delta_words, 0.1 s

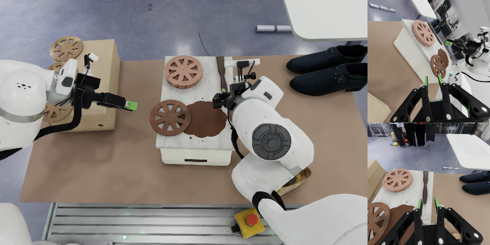R 114 665 455, -7 65 76, 99 -4 12, 42. L -186 677 421, 85 53 3, 49 -76 -43, 35. Camera 869, -4 88 47, 100 4 0

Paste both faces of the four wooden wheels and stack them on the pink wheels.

R left 4 up 2 tipaway 1 cw 1 tipleft 1 open 1 L right 5 up 4 near 6 tipnear 2 cw 1 tipright 4 open 1
